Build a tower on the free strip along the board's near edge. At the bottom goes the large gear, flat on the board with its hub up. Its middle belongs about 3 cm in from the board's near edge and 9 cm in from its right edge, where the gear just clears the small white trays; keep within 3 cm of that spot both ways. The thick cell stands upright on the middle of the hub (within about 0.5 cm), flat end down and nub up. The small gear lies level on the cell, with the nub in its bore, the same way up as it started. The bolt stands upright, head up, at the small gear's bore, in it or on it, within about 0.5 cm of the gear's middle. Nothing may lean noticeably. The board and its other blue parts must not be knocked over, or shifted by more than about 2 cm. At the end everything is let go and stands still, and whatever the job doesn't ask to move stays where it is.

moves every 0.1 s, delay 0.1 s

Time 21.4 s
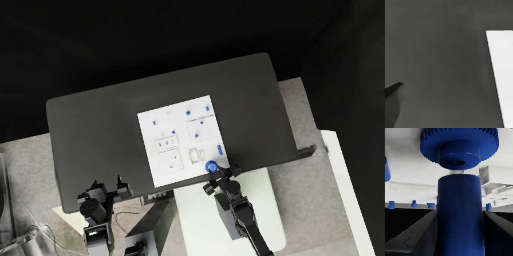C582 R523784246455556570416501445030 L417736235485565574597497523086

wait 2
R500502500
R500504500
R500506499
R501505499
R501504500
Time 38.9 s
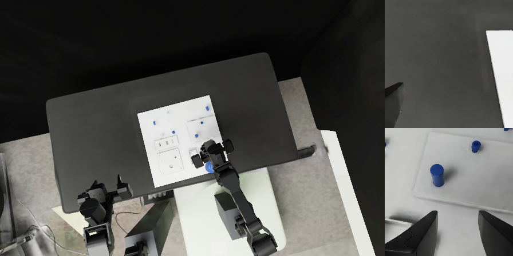C582 R514778278472576558591501542029 L417736235485565574597497523086

R491523561508504503500
R495523551507504503500
R498519539506503502500
R499512523504502501500
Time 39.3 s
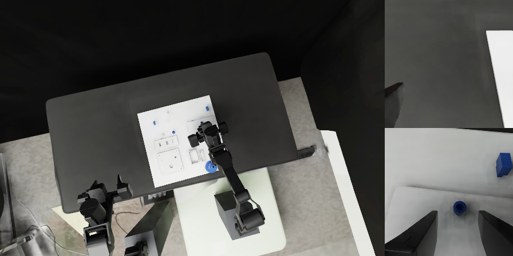C582 R511787299472569566592501538029 L417736235485565574597497523086

R499505509
R500501502
hold
hold
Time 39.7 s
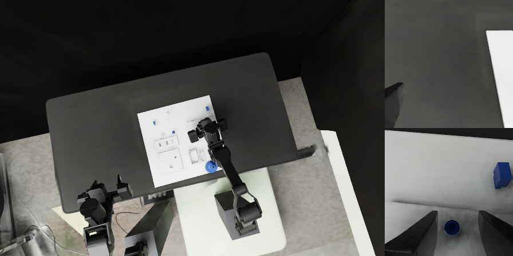C582 R511789301473568568593500537029 L417736235485565574597497523086

hold
R498503499500493500495
R498505498500486500495
R499508498500487499494
R499508498500491499500
R499507499500496500500
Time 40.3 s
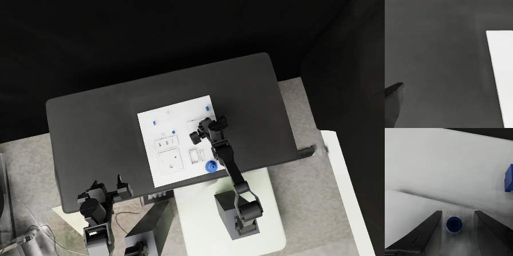C582 R511791301463568563586500551023 L417736235485565574597497523086

R499505499500497500500
R500505499
R500505499
R500504500
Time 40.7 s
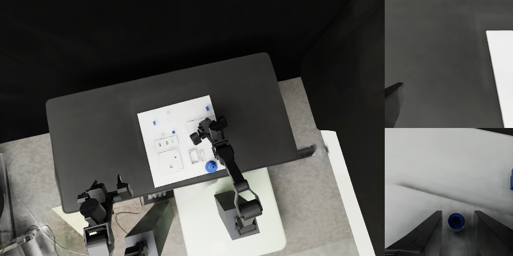C582 R510793300461568562585500553023 L417736235485565574597497523086

R500503500
R500501500500500500495
R500500500500500500495
R500501500500500500494
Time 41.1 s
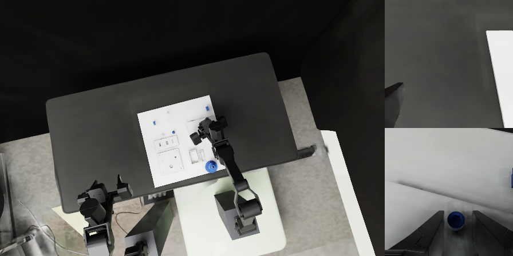C582 R511793301461568562585500553015 L417736235485565574597497523086

R500500500500500500494
R500501499500500500495
R500501500500500500495
R500500500500500500495
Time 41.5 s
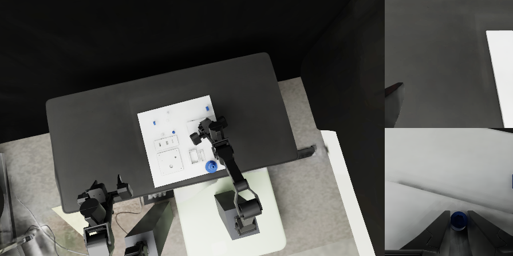C582 R510793301461568562585500553011 L417736235485565574597497523086

R500500500500500500495
R500500500500500500507
R500501499
R500496499
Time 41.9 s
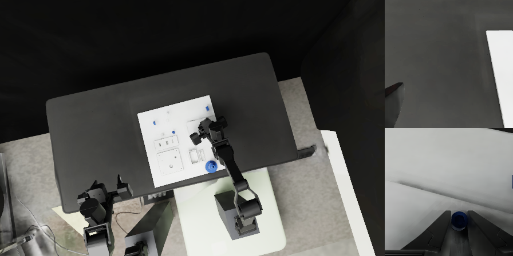C582 R510793300461568562585500553010 L417736235485565574597497523086

R500492500
R500491500
R500489500
R500490500
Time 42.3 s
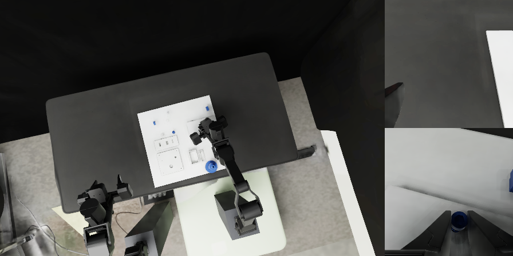C582 R510790300461568562585500553010 L417736235485565574597497523086

R500489500
R500493500
R500498500
hold
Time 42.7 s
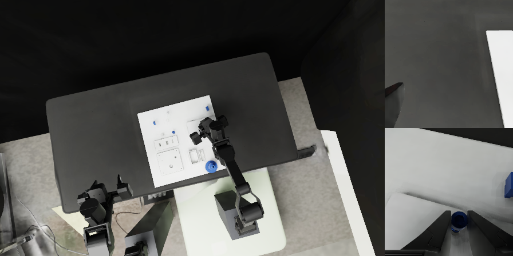C582 R510787300461568562585500553010 L417736235485565574597497523086

hold
R500498497
R500491490
R500483479
R501476468499501499500
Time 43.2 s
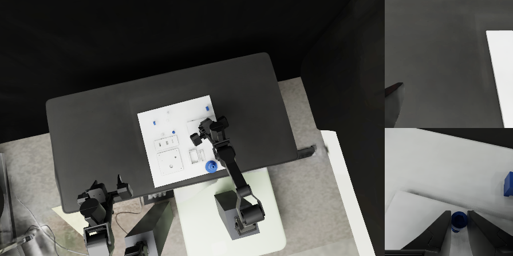C582 R510784297461568562585500553010 L417736235485565574597497523086

R503473460
R505472453499502499500
R508474448500502499500
R510477444500502499500
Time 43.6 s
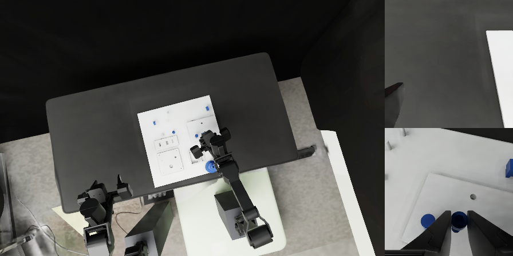C582 R512772279463569562586499552010 L417736235485565574597497523086

R513483444500502499500
R514489446500502499500
R515495451
R515498457500502499500
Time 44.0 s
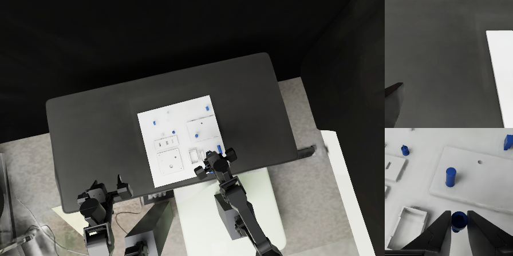C582 R517766257465569564587497550010 L417736235485565574597497523086

R514501465
R510502474
R507502486
R503502494
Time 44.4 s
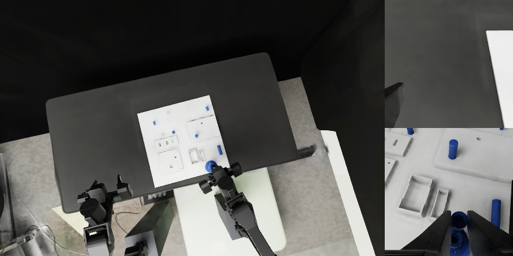C582 R521766246466569564587497549010 L417736235485565574597497523086

R501501499
hold
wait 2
R500502500
R501504500
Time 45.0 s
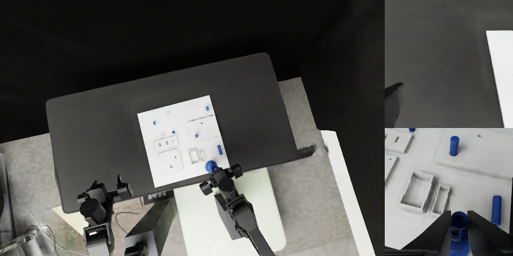C582 R522766246466569564587497549010 L417736235485565574597497523086

R501504500
R501504500
R500504500
R500504499
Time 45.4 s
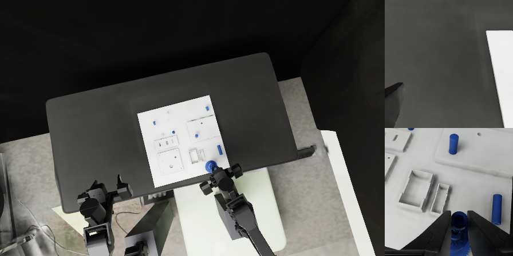C582 R522768246467569564587497548010 L417736235485565574597497523086

R500504500
R499504500
R499504500
R500502500
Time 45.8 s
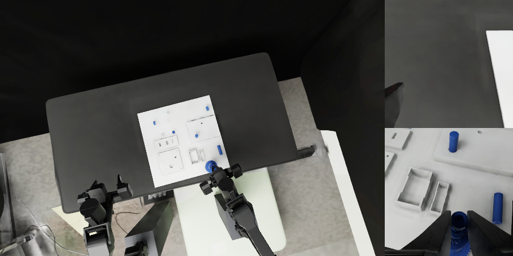C582 R522769246467569564587497549010 L417736235485565574597497523086

hold
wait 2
R500504499
R500507500
R500508500
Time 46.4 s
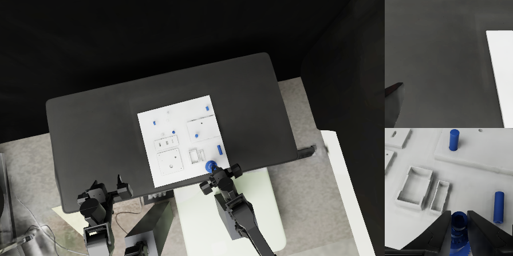C582 R522771246467569564587497549010 L417736235485565574597497523086

R500506500
R500504500
R500503500
R500502500500500499523
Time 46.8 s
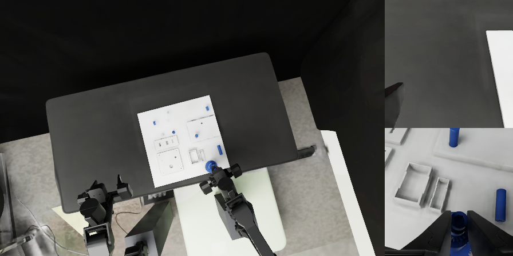C582 R522772246467569564587497548010 L417736235485565574597497523086

R500502500500500499523
R499500500500500500513
hold
hold
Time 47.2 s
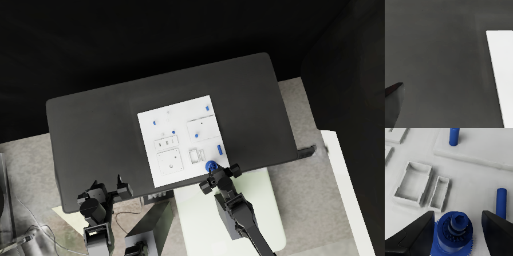C582 R522773246467569564587497549033 L417736235485565574597497523086

hold
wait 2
R501496500
R500491499
R500488500
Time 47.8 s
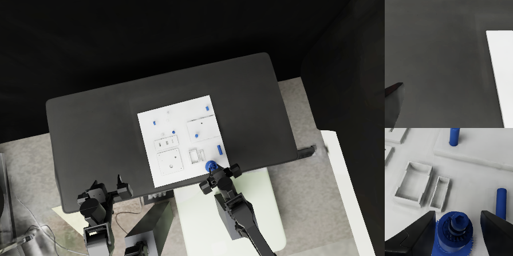C582 R522771246467569564587497548033 L417736235485565574597497523086

R501488500
R500488500
R500489500
R500488501
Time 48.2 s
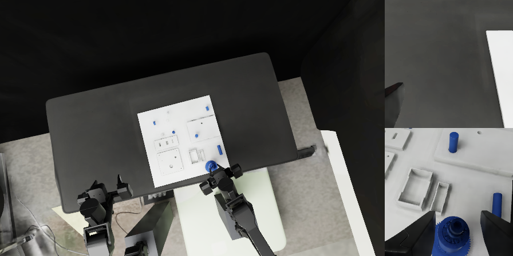C582 R522767246467569564587497549033 L417736235485565574597497523086

R500488500
R500488500
R500489500
R500492500
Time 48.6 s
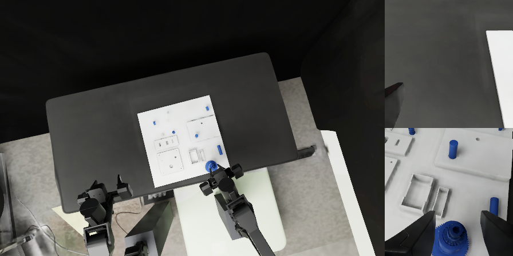C582 R522762246467569564587497549033 L417736235485565574597497523086

R500497500
hold
hold
hold
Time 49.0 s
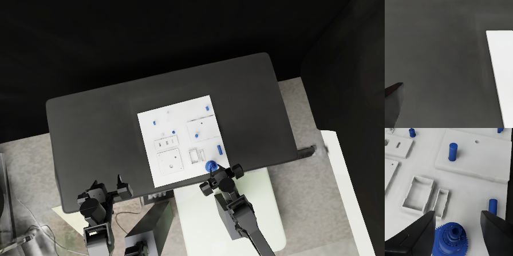C582 R522762246467569564587497549033 L417736235485565574597497523086

hold
hold
hold
hold
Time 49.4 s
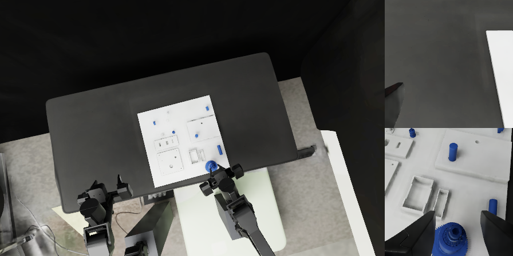C582 R522762246467569564587497549033 L417736235485565574597497523086

hold
hold
hold
hold
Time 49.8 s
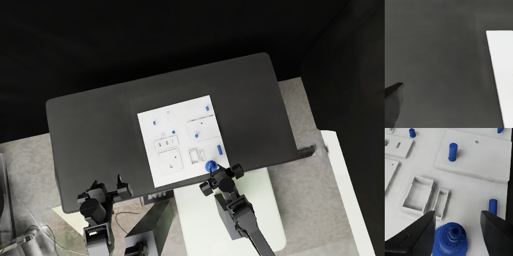C582 R522762246467569564587497549033 L417736235485565574597497523086

hold
hold
hold
hold
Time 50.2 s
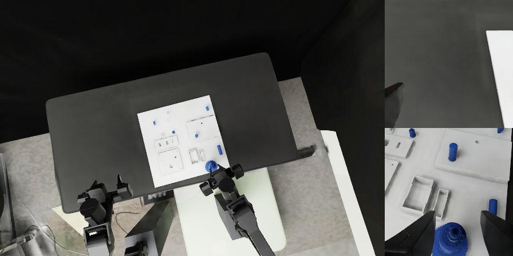C582 R522762246467569564587497549033 L417736235485565574597497523086

done
